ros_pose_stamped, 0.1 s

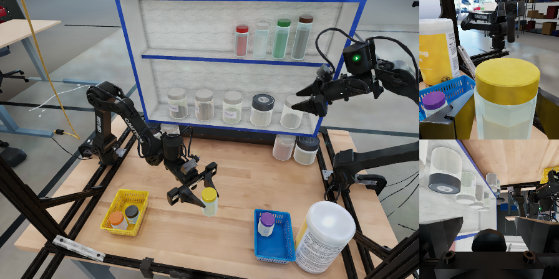R 58 -252 349, 23 83 -50, -96 27 0, 80. L -223 -14 172, -62 -78 -11, -78 62 1, 47. Camera -604 -89 740, 74 14 -66, 16 -99 -2
right_pose: {position: {x: 0.0584, y: -0.2521, z: 0.3495}, orientation: {x: -0.523, y: 0.690, z: 0.302, w: 0.398}}
right_gripper: {position: 0.0796}
left_pose: {position: {x: -0.2226, y: -0.0135, z: 0.1716}, orientation: {x: 0.326, y: -0.671, z: 0.288, w: 0.600}}
left_gripper: {position: 0.0474}

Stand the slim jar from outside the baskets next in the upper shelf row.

right_pose: {position: {x: 0.0587, y: -0.2488, z: 0.3463}, orientation: {x: -0.526, y: 0.693, z: 0.300, w: 0.392}}
right_gripper: {position: 0.0798}
left_pose: {position: {x: -0.2111, y: -0.0121, z: 0.1808}, orientation: {x: 0.343, y: -0.662, z: 0.301, w: 0.594}}
left_gripper: {position: 0.0265}
